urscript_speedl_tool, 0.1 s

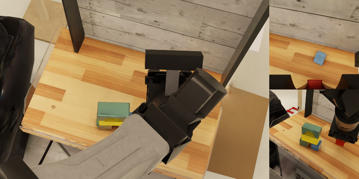R 60 702 243, 2 71 70, 100 1 -4, 26. Camera 753, 0 93 36, 100 0 0

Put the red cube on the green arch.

speedl(in_tool([0.089, -0.097, -0.148, 0.00, 0.00, 0.00]), a=5)
rq_move(184)
